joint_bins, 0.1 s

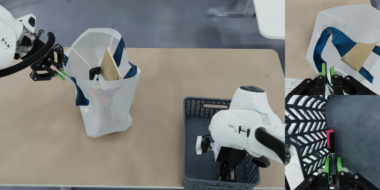R joints 22 -14 -6 -154 14 112 -75, 249 -279 24, -50 16 -85, 85 -9 -52, 11. L joints -4 -8 -4 -120 -29 120 -39, 535 230 228, 9 -43 -90, 66 -65 38, 7. Camera -97 -26 1045, 56 0 -83, 0 -100 0

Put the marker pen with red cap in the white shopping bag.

128 125 129 126 127 132 129 37 128 128 128 128 128 128 128 0
